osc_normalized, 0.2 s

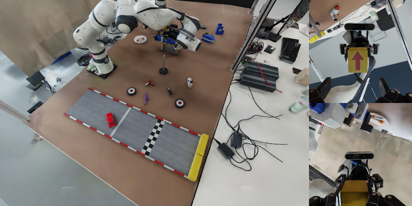R 358 -114 269, -94 34 -3, -30 -86 -42, 45. L 289 -111 307, 94 -35 4, 30 86 41, 87. Camera 846 -1128 869, -28 48 -83, 87 49 -2

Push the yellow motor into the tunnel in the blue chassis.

[0.000, 0.000, 0.000, 0.000, 0.000, 0.000, 0.88, 0.101, -0.026, 0.006, 0.010, 0.006, 0.000, -0.37]
